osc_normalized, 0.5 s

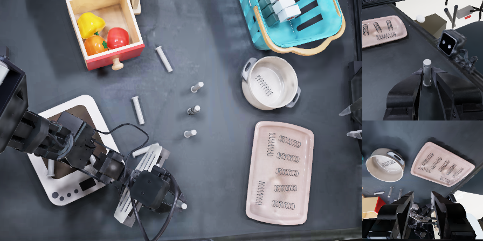R -71 -239 175, -14 45 -88, -96 -29 0, 32. L -216 58 51, -46 -83 -31, -87 49 -1, 10. Camera -120 202 715, 10 -22 -97, -3 -97 22

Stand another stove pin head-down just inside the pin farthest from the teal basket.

[0.000, 0.000, 0.000, 0.000, 0.000, 0.000, -0.06, 0.003, 0.003, -0.002, 0.013, -0.009, -0.004, -0.13]
